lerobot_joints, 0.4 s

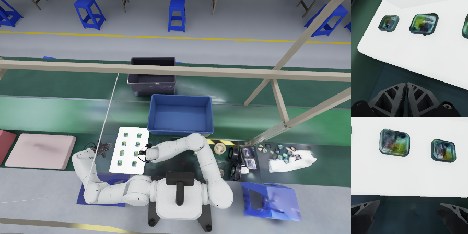R joints -4 -106 -27 -89 99 39 -28, 268 268 59, 23 41 -88, 97 -2 25, 77. L joints 111 -25 -113 -54 -9 -41 -66, 312 586 57, 54 -39 -75, -84 -34 -43, 0. Camera 37 17 1267, 42 2 -91, 5 -100 0
{"right_j1.pos": -3.5, "right_j2.pos": -106.1, "right_j3.pos": -27.1, "right_j4.pos": -88.6, "right_j5.pos": 99.2, "right_j6.pos": 38.8, "right_j7.pos": -27.5, "right_grip.pos": 98, "left_j1.pos": 111.4, "left_j2.pos": -24.9, "left_j3.pos": -112.6, "left_j4.pos": -53.5, "left_j5.pos": -9.3, "left_j6.pos": -40.5, "left_j7.pos": -66.0, "left_grip.pos": 0}

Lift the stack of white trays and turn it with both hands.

{"right_j1.pos": -9.0, "right_j2.pos": -108.0, "right_j3.pos": -28.0, "right_j4.pos": -83.4, "right_j5.pos": 94.6, "right_j6.pos": 39.5, "right_j7.pos": -25.8, "right_grip.pos": 100, "left_j1.pos": 111.7, "left_j2.pos": -27.6, "left_j3.pos": -111.0, "left_j4.pos": -55.8, "left_j5.pos": -6.2, "left_j6.pos": -39.7, "left_j7.pos": -62.3, "left_grip.pos": 0}
